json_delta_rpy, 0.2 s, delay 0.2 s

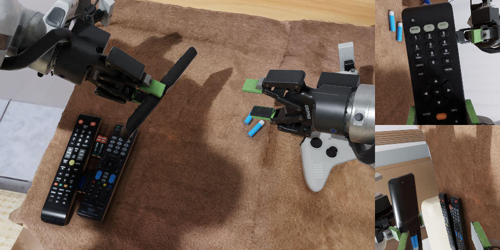R 560 -7 147, 15 92 -37, -6 -36 -93, 66. L 515 154 158, -1 -93 -37, -9 -37 92, 51. Camera 152 -5 750, 48 13 -87, 27 -96 0

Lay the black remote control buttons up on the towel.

{"right": {"position": {"x": 1.8, "y": -3.9, "z": -10.9}, "rotation": {"roll": -10.2, "pitch": 0.8, "yaw": -4.5}, "grip": 0.55}, "left": {"position": {"x": 20.9, "y": 18.3, "z": -17.6}, "rotation": {"roll": 10.9, "pitch": -2.8, "yaw": 1.0}, "grip": 0.13}}
